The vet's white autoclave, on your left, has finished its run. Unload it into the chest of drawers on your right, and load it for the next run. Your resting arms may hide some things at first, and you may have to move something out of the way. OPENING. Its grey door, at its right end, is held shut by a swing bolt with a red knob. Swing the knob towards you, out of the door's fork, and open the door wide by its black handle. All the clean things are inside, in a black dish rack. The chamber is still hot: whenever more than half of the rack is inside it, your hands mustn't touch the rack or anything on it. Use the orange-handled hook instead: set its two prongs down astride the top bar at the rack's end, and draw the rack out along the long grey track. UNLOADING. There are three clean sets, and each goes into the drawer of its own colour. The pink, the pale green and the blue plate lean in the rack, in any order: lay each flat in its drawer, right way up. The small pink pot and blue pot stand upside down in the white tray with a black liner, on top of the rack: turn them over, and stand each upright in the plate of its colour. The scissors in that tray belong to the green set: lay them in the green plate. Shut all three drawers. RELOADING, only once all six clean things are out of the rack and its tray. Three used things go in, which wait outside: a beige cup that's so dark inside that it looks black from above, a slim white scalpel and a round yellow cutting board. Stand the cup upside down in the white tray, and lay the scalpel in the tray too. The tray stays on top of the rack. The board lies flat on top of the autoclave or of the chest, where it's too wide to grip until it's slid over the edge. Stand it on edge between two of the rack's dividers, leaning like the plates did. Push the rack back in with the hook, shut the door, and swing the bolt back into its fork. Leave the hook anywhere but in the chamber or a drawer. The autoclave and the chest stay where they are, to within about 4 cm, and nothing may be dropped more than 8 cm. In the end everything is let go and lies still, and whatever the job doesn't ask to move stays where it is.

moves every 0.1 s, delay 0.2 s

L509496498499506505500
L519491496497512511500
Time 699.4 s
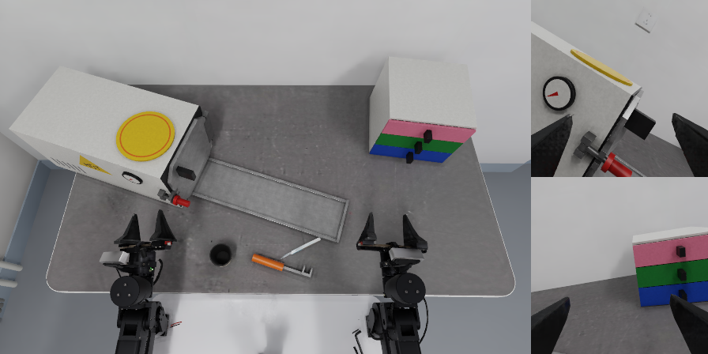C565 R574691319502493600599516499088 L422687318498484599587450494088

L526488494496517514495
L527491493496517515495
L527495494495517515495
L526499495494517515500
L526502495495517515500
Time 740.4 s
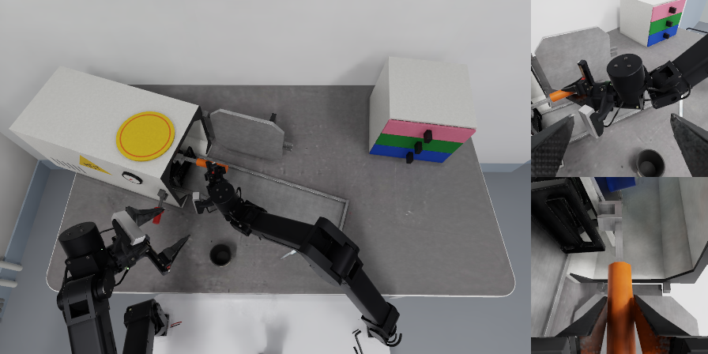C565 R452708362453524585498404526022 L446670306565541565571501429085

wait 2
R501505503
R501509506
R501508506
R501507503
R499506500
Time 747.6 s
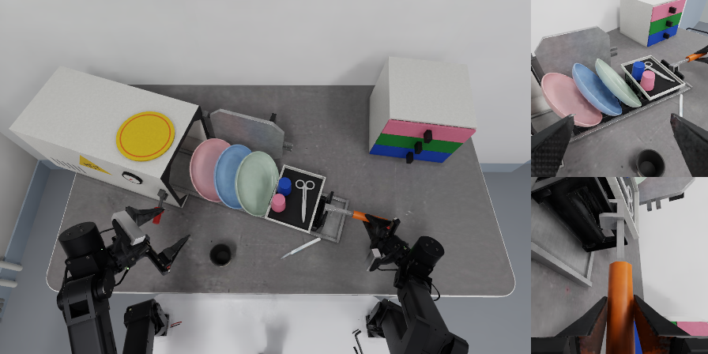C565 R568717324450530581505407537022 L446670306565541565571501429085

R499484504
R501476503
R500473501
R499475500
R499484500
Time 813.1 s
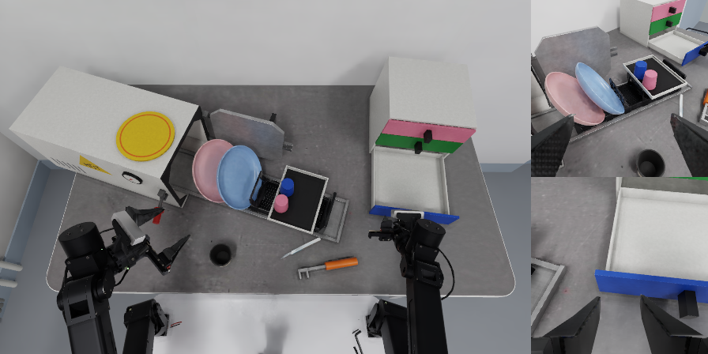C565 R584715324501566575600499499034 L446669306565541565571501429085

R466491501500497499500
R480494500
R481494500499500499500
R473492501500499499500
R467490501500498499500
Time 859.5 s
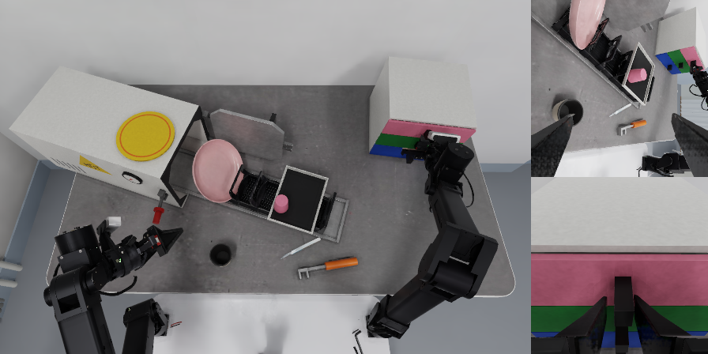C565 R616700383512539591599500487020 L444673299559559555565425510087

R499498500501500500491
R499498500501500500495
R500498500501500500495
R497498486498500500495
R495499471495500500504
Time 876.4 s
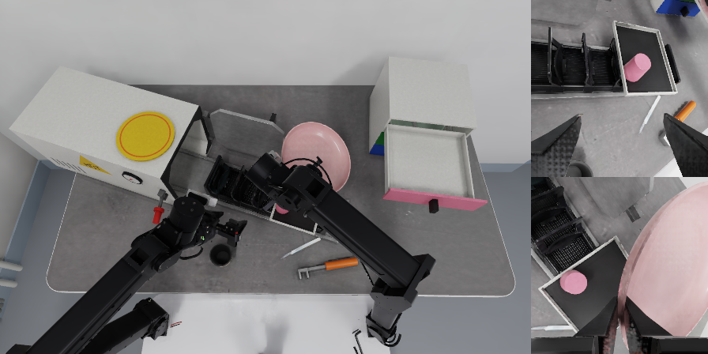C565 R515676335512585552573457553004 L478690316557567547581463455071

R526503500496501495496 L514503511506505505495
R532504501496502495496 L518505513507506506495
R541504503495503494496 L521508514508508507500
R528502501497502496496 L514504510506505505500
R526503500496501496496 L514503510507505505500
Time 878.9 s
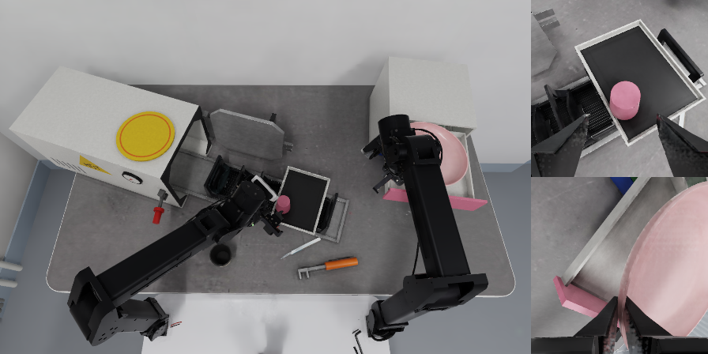C565 R586681344543587526570450551004 L502701329551572547568500426060

R510502500498501498496
R509501500
R509501500498501498496
R509502499497501498496
R510502499497501498496
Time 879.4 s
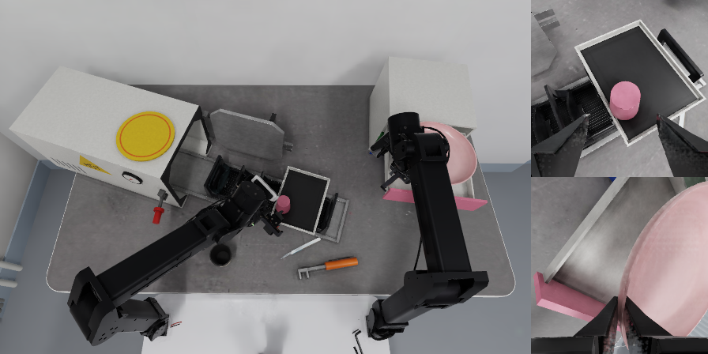C565 R591681345545586524569449551004 L502701329551572547568500426060

R507501498
R504501498
R502501498
R501501498
R501501498
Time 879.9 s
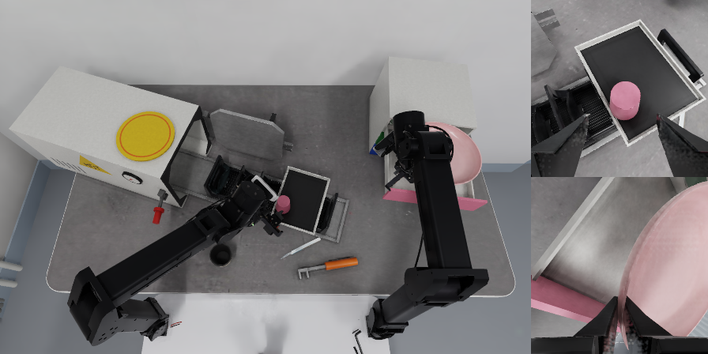C565 R594681345546586523569449552004 L502701329551572547568500426060

R502501498
R501501498
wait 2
R500510505500504500496
R500520510501509499496
R499526513502511499496
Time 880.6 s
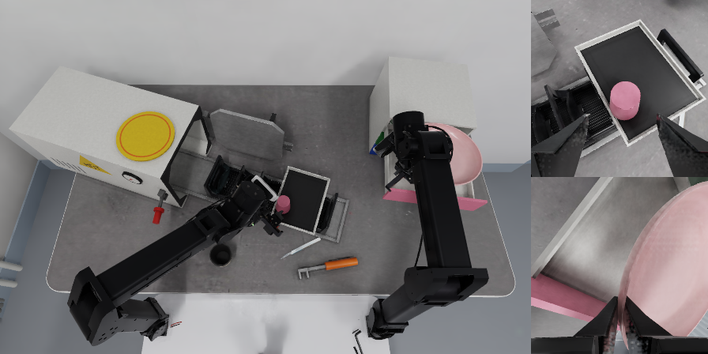C565 R594682345547586521569450552004 L502701329551572547568500426060

R499525513503511499496
R499523512504511499496
R499521510504509499496
R499516507503507500496
R500513505503505499496
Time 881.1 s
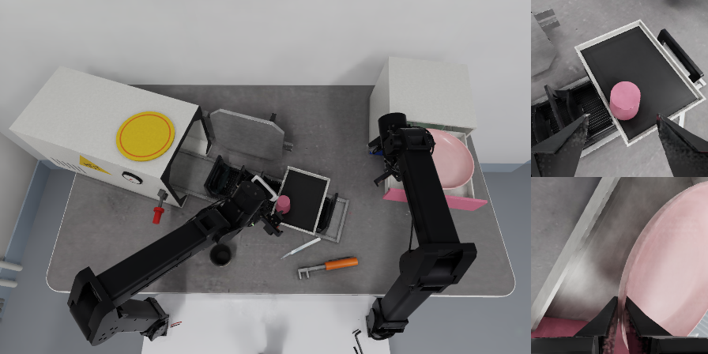C565 R594694350551585515575448540004 L502701329551572547568500426060

R500511503502504499496
R499510503502503499496
R500509502
R500505502
R500505501
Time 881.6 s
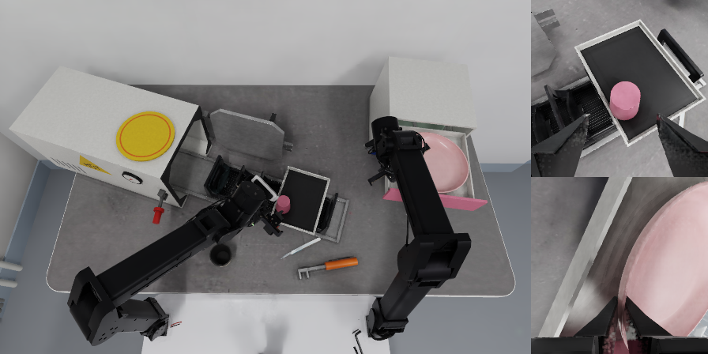C565 R593700351552584514578446533004 L502701329551572547568500426060

R500506501501501500496
R500508501
R500506501
R500504500
R499502499
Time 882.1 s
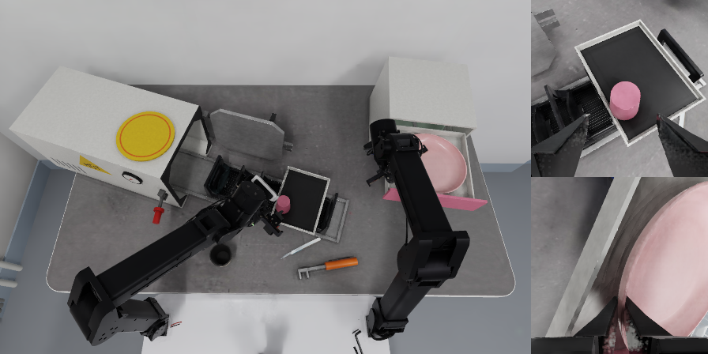C565 R593702352553584515578445532004 L502701329551572547568500426060

R499502499
R499502499
R499502499
R499502499
R499502499
R499502499
R499502499
R499502499
hold
R500501499500500500519 L507512505
R500501499500500500519 L514524511
R500500500501500500512 L516530513501500499500
R500498501 L516526514
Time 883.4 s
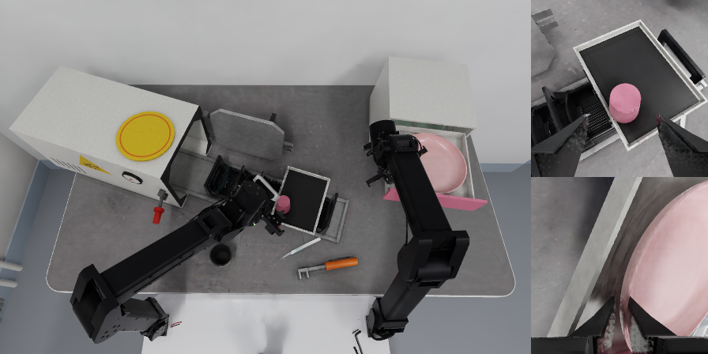C565 R594703352553584515578445532014 L503704330551572547568500426060

R499498501 L517521515
R499498501 L510511509501500499494
L504502504501500500494
L501498502501500500487
L500499500500500500487
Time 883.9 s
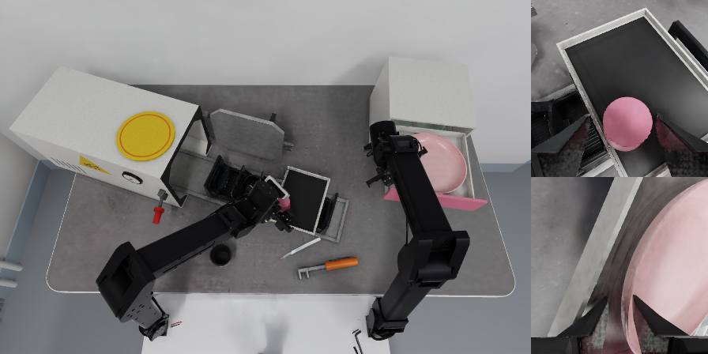C565 R594703352553584515578445531020 L509714336551572547568500426056

L500501500500500500487
L500501500500500500487
L499501500500500500487
L499501500500500500487
L499501500500500500494
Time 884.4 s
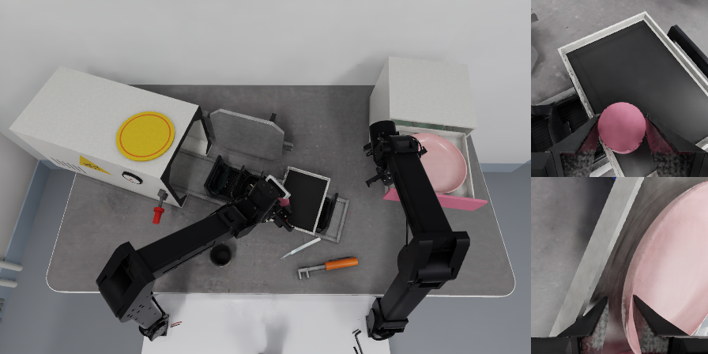C565 R593703352552584515578445531020 L510714336552571547568500426039

L499501500500500500494
R493484498 L496488498500500501494
R485468495 L493475495499500501504
R485458493 L485465489
R491457491 L480463484
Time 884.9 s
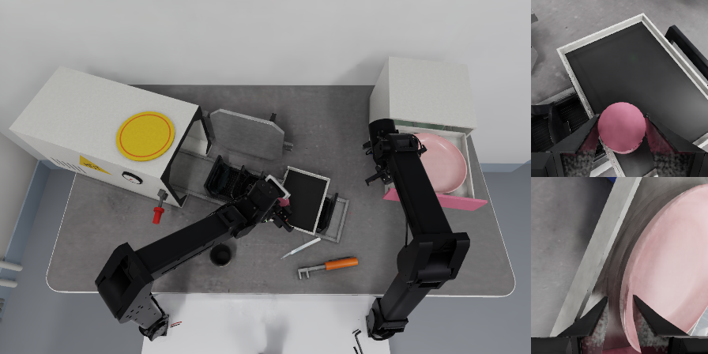C565 R591699352552584517578445531020 L509712335552572547567500426039

R498475493497501498500 L487478488
R501494494496501498500 L495492495
R502503497496501499500 L499501498
R502502499
R502501499
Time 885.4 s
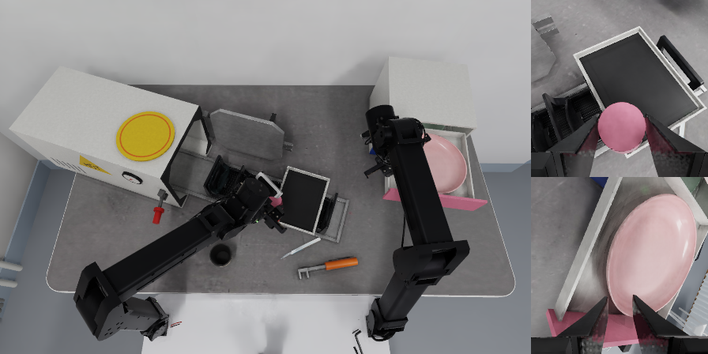C565 R587686350552584516578445531020 L504700331551572547568500426039

R502501499
R502501499
hold
hold
hold
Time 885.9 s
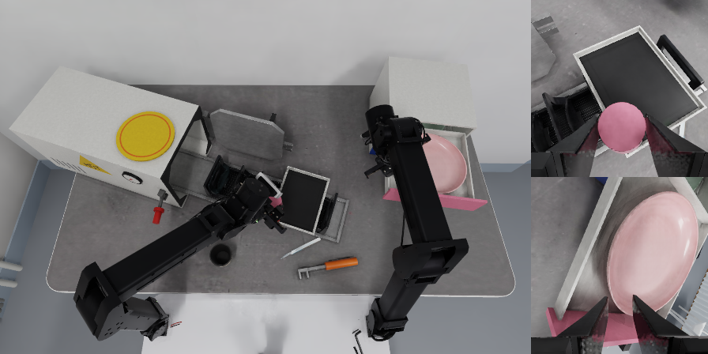C565 R587686350553584515578446531020 L504700331551572547568500426039

hold
R495491495505498506505 L506496500494499495500
R489481491510496512505 L511493500488498490500
R485474489513494516507 L514492499483498487500
R484475490513493517505 L514493498482498487500
R483477490513493517506 L514493498482498487500
R483476490513493517505 L514492498482498487500
R482475490513492517507 L514492498482498487500
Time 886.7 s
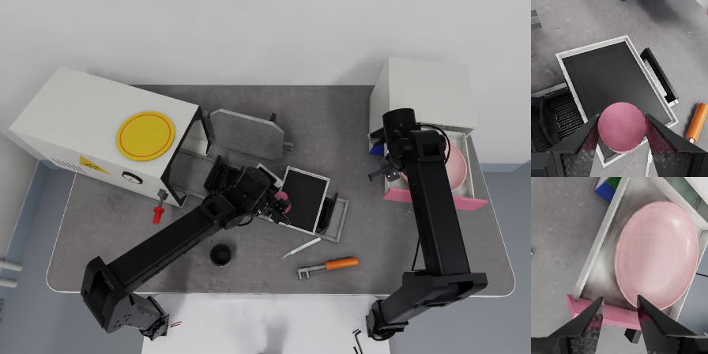C565 R583677345535589531586457528030 L509697331561571535568476431039

R482475490513492517505 L514492498481498487500
R482474490514493517506 L514492498481498487500
R482474491514493516500 L514491498482498487500
R482476491514492516507 L515490498482498487500
R482478490514492517505 L515489500483498487500
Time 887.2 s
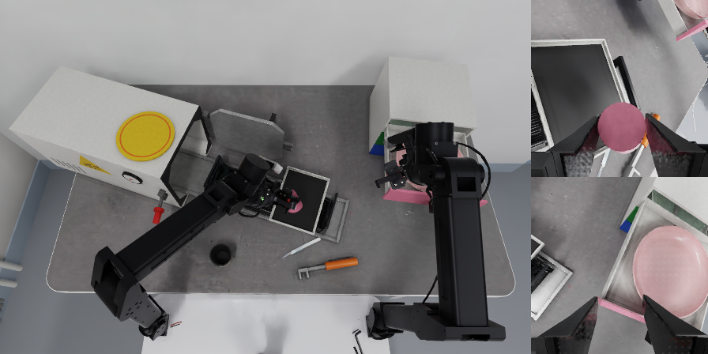C565 R577665339509586551593475527039 L515694331573566518563444446039

R482483490514492517507 L515489500483498487500
R481488490515492516505 L515488500483498486500
R481494491515492516506 L515488500483498486500
R482497491516493517500 L515488501483498486500
R482502491516493517507 L514489501483498486500
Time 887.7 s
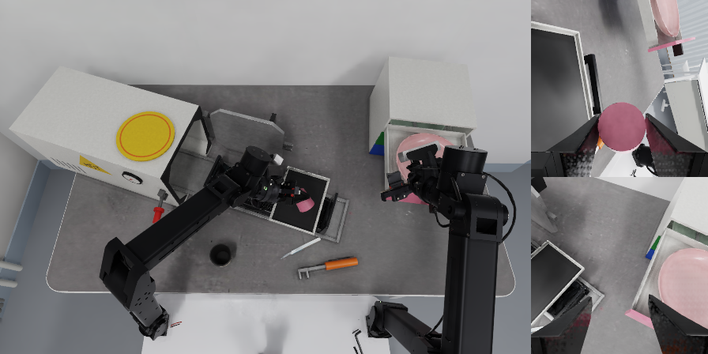C565 R570659333483573566594493532050 L522690330585553505552421468039

R482503490516492517505 L514489501482498486500
R482503490516492516507 L514489501482498487500
R482503490517493516505 L514489501483498487500
R482503489517493516507 L513489500483498486500
R483503489517493516505 L514488500483499486500
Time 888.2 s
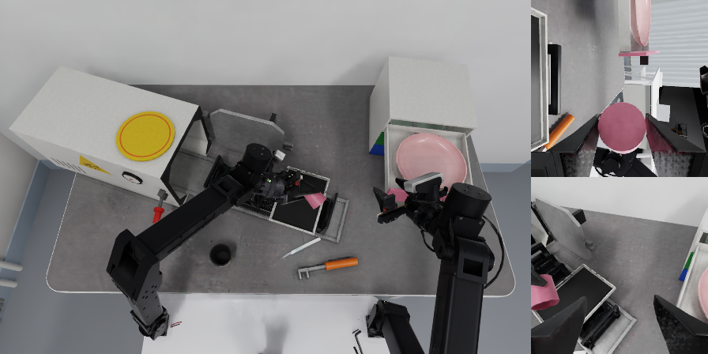C565 R564665327460551577591511540060 L528686331594535497535406494039

R483503488516492516506 L515488500483499486500
R484502487516492516500 L514488499483499486500
R484502486517493516507 L514488499483499487500
R484502486517493515505 L513487500483499487500
R489496491512495509500 L508491500489499491500
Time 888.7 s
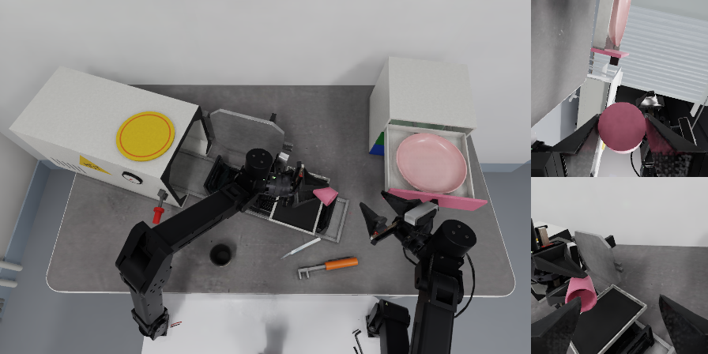C565 R557671321444521580582525551069 L535682331599514495515404522039

R494491495507497503500 L508493500489499491500
R497492497504498500500 L510492501487498489500
R497496497 L508495501491498492500
R497497498 L507493501491498493500
R498498498 L507493502490498492500
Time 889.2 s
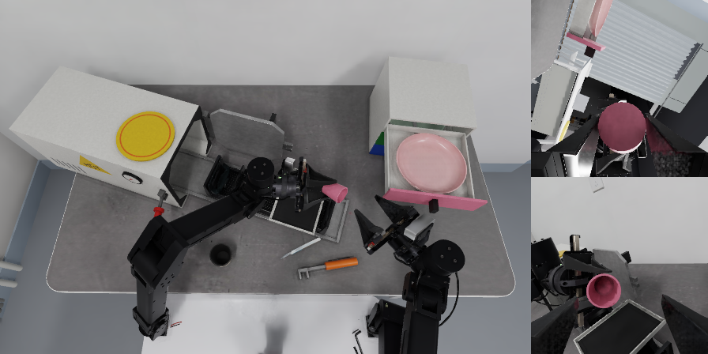C565 R554672319440505580577529557073 L540678331600497496499409542039

R498498498 L508495501490499492500
R499499499 L504497501494499495500
L503496501494499495500
L505495501493499494500
L507497501491499494500
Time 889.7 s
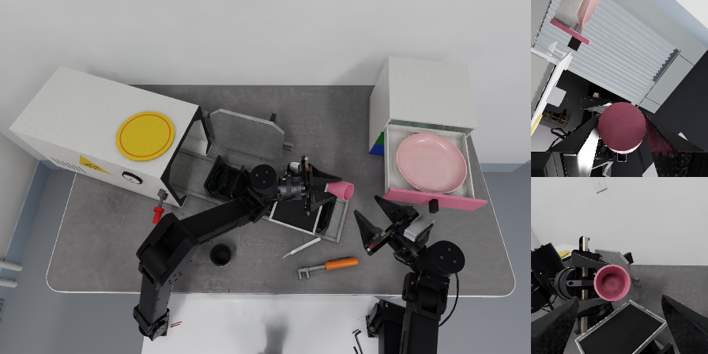C565 R554671318439504579577528558073 L543676332599487500489416554039

L507496501492499494500
L503496501495499496500
L501498501
hold
hold
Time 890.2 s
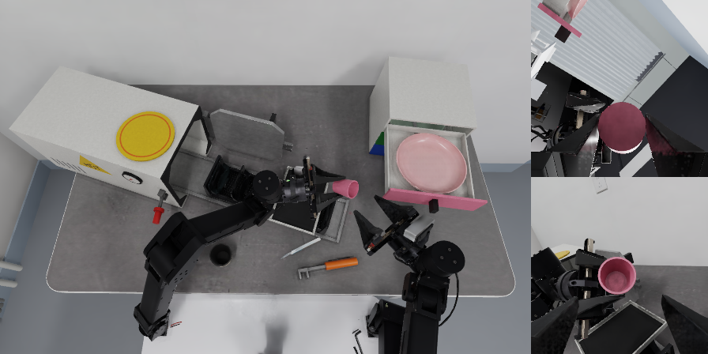C565 R554671318439504579577527558073 L545674332598480503483424562039

hold
R491500508
R485500515
R487498518
R491496515501503499500
R494496511
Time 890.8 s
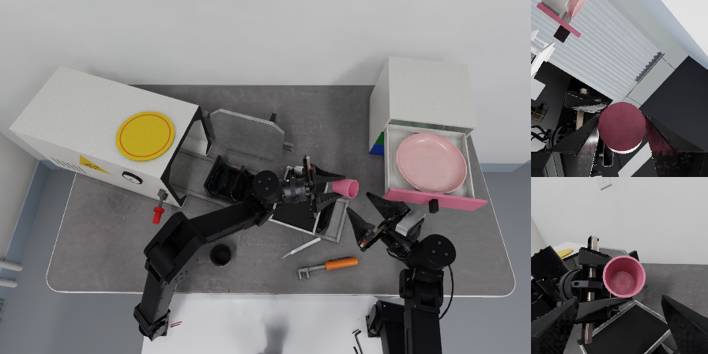C565 R549672321437505577575528560073 L545674332598480503482424562039

R496498509
R496498509
R497497508
R497496507
R497497507
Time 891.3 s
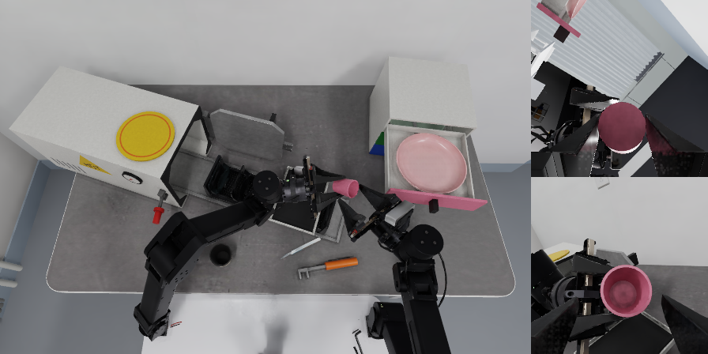C565 R545672326438506578576528559073 L545674332598480503482424562039

R497497507
R498497506
R499497504501501500494
R501497502501501500494
R501498501501501500487
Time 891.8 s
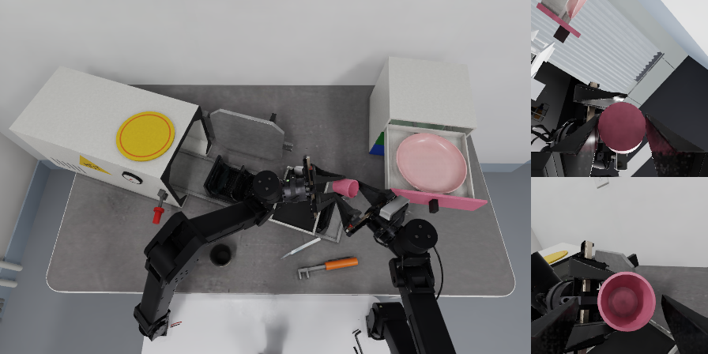C565 R543672328438506578576528559072 L545674332598480503482424562039

R501498501501501500487
R501498501501501500487
R501499501500501500487
R500499500500500500487
R500499500500500500487
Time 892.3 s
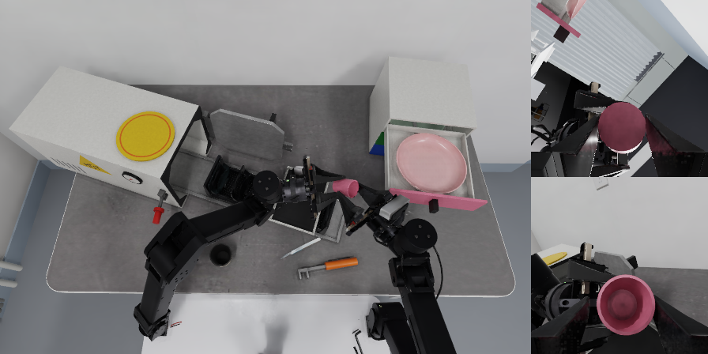C565 R544672329439505579577527558051 L545674332598480503482424562039

R498499499500498500487
R498500499500498501487
R498500498500499501494
R498499498500499500494
R498500499500499500494
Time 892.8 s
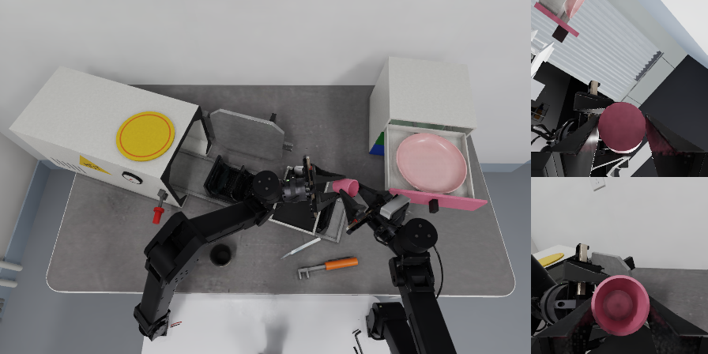C565 R544672329440505580578527557042 L545674332598479503482423562039

R498500499500499500504
R498500499
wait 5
L500501501500500500526
L500501500500500500526
R504500502 L500499499501500499516
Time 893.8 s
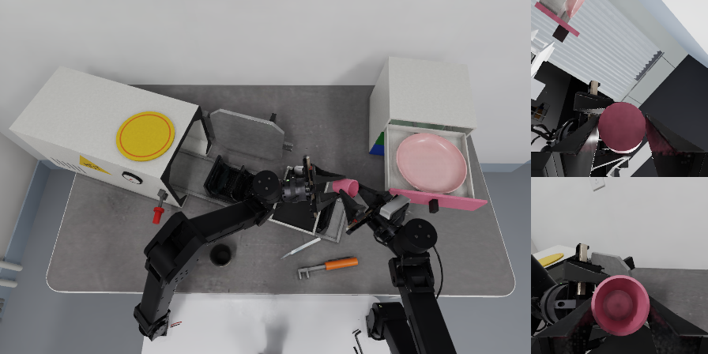C565 R544671329439505579577527558042 L545674332598480503482424562044

R508501505500505500500 L499497498
R507501504500504500500 L499497498
R504501503 L500498498
R502500502
L485503498
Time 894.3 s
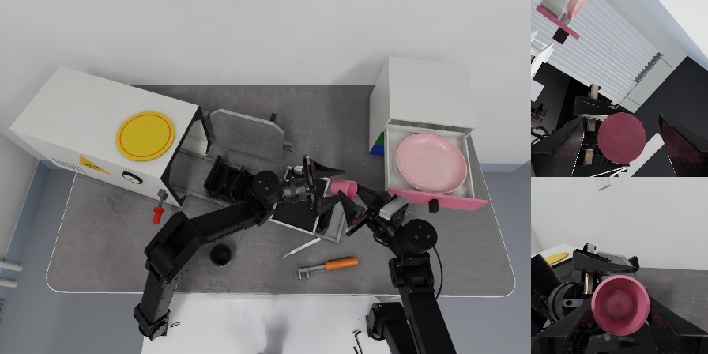C565 R543671329438505578576527559042 L545674332598479504481424562064

L471507498
L463505499
L476499500
L478503493507502504500
L473510488512503509500
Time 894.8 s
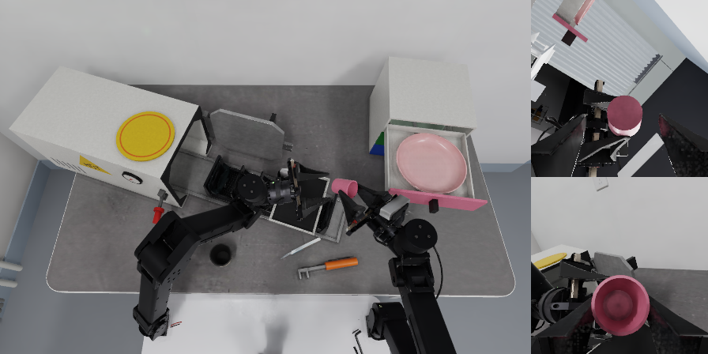C565 R544671329439505579577527558042 L535678332598480505481424562064

L480507492510502507500
R513502506496500496500 L486507494509501506500
R527505513493500492500 L487509491510502508500
R531508514490499490500 L485509491512502509500
R516508506493497493500 L491505495508501505500
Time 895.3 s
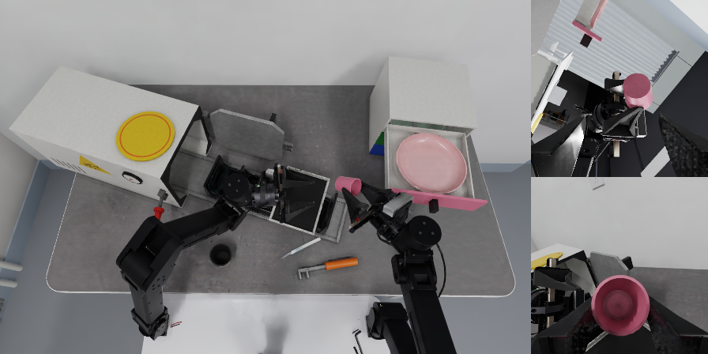C565 R548671331440508580579526556043 L526681328599489500491415552064

R516508506494497493500 L490507494508501506505
R524508510492498491500 L486508493510501507505
R531509513491499490500 L484509492511502508500
R517508506494498494500 L490506494508501506500
R516508506493497493500 L490507493508501506500
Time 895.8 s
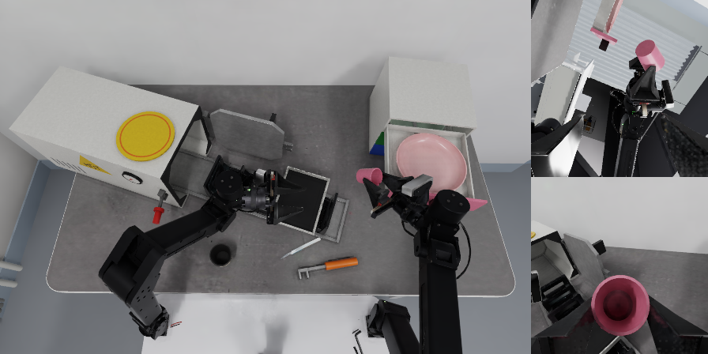C565 R562673338444526578583522552043 L520684325600500497501408540068

R524506510492497491500 L487508492510502507500
R531509512490499490500 L484509492511502508500
R530511511490498490500 L483510491512502509500
R530510512490498490500 L483511491512502509500
R531510512490498490500 L484511491512502509500
